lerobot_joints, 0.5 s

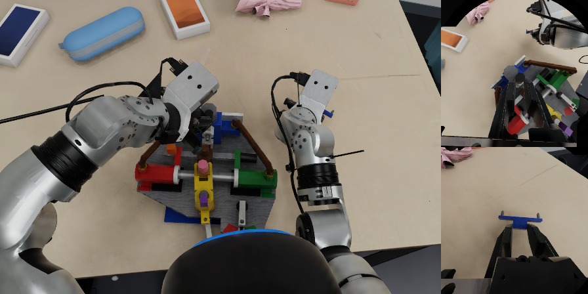R joints -56 -8 -14 30 34 47 -56, 428 -214 58, 57 -47 -67, -62 -79 2, 24. L joints -100 51 -70 8 -91 55 -6, 357 11 183, 41 -54 -73, -82 -58 -3, 13. Camera 37 23 696, 46 -5 -89, -11 -99 0
{"right_j1.pos": -56.1, "right_j2.pos": -8.0, "right_j3.pos": -14.2, "right_j4.pos": 30.5, "right_j5.pos": 34.0, "right_j6.pos": 47.5, "right_j7.pos": -56.4, "right_grip.pos": 30, "left_j1.pos": -99.8, "left_j2.pos": 51.4, "left_j3.pos": -69.9, "left_j4.pos": 7.5, "left_j5.pos": -91.5, "left_j6.pos": 55.4, "left_j7.pos": -6.1, "left_grip.pos": 17}

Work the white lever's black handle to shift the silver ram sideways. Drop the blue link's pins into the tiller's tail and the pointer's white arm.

{"right_j1.pos": -56.9, "right_j2.pos": -8.3, "right_j3.pos": -16.9, "right_j4.pos": 24.8, "right_j5.pos": 36.8, "right_j6.pos": 53.7, "right_j7.pos": -60.4, "right_grip.pos": 0, "left_j1.pos": -96.3, "left_j2.pos": 54.0, "left_j3.pos": -68.7, "left_j4.pos": 6.9, "left_j5.pos": -91.0, "left_j6.pos": 51.1, "left_j7.pos": -9.7, "left_grip.pos": 0}
